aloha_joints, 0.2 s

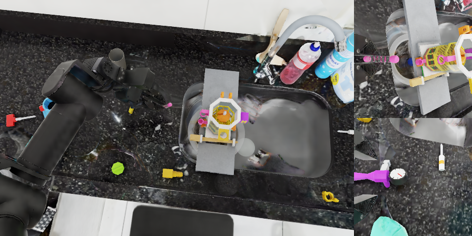R joints 2 -81 18 -68 -55 42 48, 304 -615 83, 19 27 -94, 14 -96 -25, 60. L joints -26 33 -27 -84 -15 5 -79, 452 135 91, -2 -60 -80, -99 14 -9, 10. Camera 160 48 884, 31 4 -95, 12 -99 0
[-0.448, 0.576, -0.479, -1.461, -0.259, 0.085, -1.373, 0.10, 0.030, -1.410, 0.312, -1.187, -0.962, 0.735, 0.839, 0.58]

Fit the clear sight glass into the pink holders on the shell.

[-0.415, 0.529, -0.473, -1.469, -0.238, 0.134, -1.338, 0.00, 0.029, -1.408, 0.311, -1.190, -0.974, 0.736, 0.823, 0.58]
